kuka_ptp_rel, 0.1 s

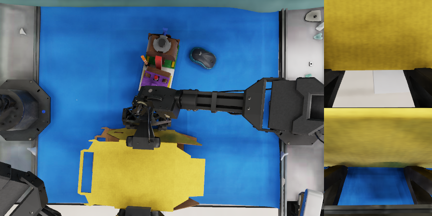R joints -5 42 -14 29 66 -107, -48 41 14, -43 1 -90, 2 100 0, 64. L joints -41 42 -35 12 91 -128, -296 46 101, 26 -2 -96, -4 -100 0, 63. Camera 3 -3 722, 2 0 -100, 2 -100 0

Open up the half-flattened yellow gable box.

R: PTP_REL {A1 -0.05, A2 0.66, A3 -1.04, A4 0.63, A5 0.79, A6 -0.41}
R: GRIP(64.2)
L: PTP_REL {A1 -0.11, A2 -0.14, A3 0.13, A4 -0.07, A5 0.05, A6 -0.35}
L: GRIP(63.7)
